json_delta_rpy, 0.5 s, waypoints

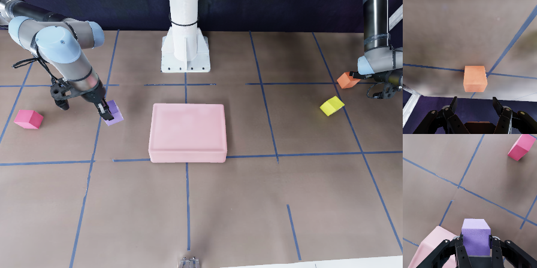R 462 -293 168, 0 0 -100, -90 -43 0, 55. L 216 857 91, -73 -11 -67, 15 -99 0, 88. Camera 857 1 807, -41 7 -91, 6 100 5

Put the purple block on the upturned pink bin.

{"right": {"position": {"x": 40.5, "y": 249.8, "z": 18.1}, "rotation": {"roll": 0.0, "pitch": 0.0, "yaw": -23.5}, "grip": 0.17}, "left": {"rotation": {"roll": 0.0, "pitch": 0.0, "yaw": 0.1}}}
